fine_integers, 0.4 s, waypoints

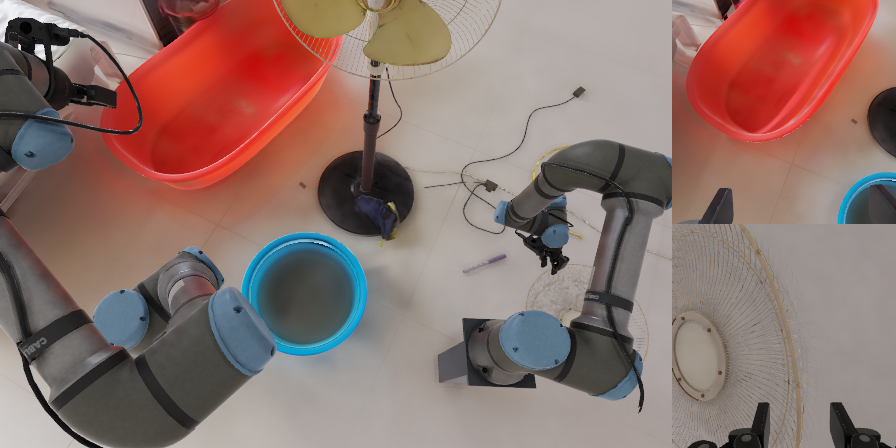R 361 -781 78, -46 -25 -85, 74 41 -53, 44. L 373 474 884, 50 0 -87, -2 -100 -1, 88. Camera -158 -13 1544, 41 1 -91, 4 -100 1
36087,-78125,7817,-14108,-23950,6802,4354,37265,47418,88406,-30282,320,-8056,8760

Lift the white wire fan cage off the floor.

34586,-78977,4738,-14093,-23963,6792,4366,37265,47418,88410,-30282,321,-8056,8760
